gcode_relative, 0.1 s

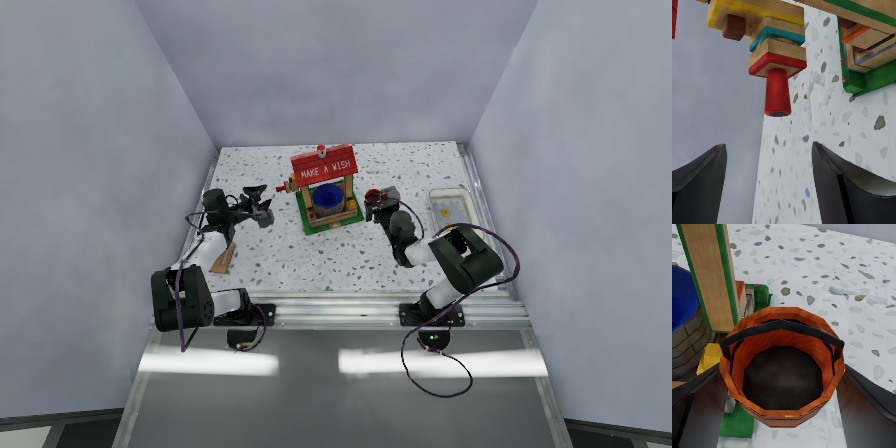R 358 -135 140, 94 33 0, 33 -94 5, 61. L 355 232 187, 66 -72 -23, -45 -13 -88, 48. Camera -208 -47 932, 51 5 -86, 1 -100 -5

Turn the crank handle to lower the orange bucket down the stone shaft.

T1 G91 G1 X-4.3 Y30.7 Z-2.1 A0.5 B-0.1 C0.6 S20.2
T2 G91 G1 X0.0 Y-0.3 Z-0.4 A0.0 B0.0 C0.0 S48.4
